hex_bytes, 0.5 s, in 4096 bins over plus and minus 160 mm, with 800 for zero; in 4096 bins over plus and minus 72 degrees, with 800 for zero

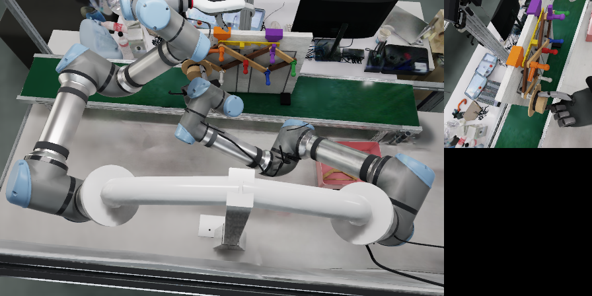R -108 1143 848, 4 0 100, -52 85 2, 80, tips -31 83 208, -28 178 208, -24 122 123, -46 121 109, -64 115 91. L 56 798 809, 41 91 -7, 86 -36 37, 81, tips 37 83 204, 31 178 204, 26 121 119, 47 120 105, 66 113 87. Camera 1623, 0 92 40, 100 0 0

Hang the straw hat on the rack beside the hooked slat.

80480380080080080000180D7C780881583D804800800800800800800800800800800800800800800800193800800800800800800800800800800800800800800800
